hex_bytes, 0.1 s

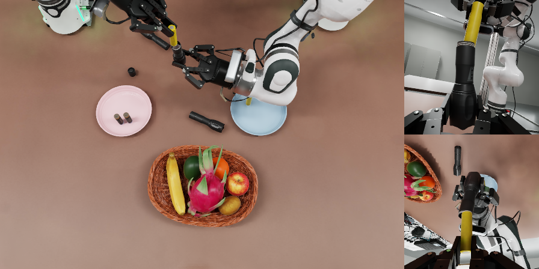R -92 639 499, 67 71 -21, 30 0 95, 18. L -81 777 506, -94 -26 23, 29 -18 94, 38. Camera 1050, -2 94 33, 100 2 0

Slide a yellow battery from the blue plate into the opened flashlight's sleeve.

800800800800800800FFF800800800800800800FFE
